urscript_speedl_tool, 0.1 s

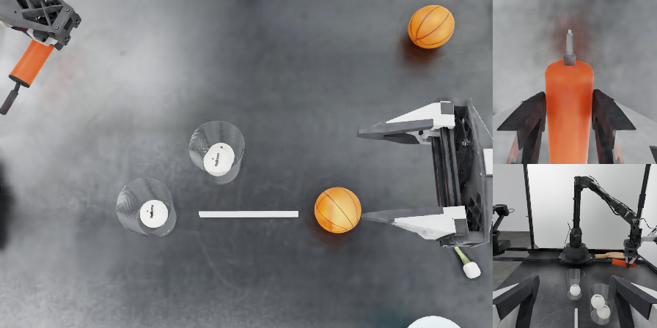R 123 549 150, -100 0 -1, -1 -1 100, 79. L -314 743 420, 1 100 1, 91 0 -42, 33. Camera 793, -1 96 28, 100 1 0

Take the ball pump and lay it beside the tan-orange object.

speedl(in_tool([0.000, 0.000, 0.000, 0.00, 0.00, 0.00]), a=5) # right
rq_move(0) # right
speedl(in_tool([0.004, -0.007, 0.046, 0.00, 0.00, 0.00]), a=5) # left
rq_move(255) # left
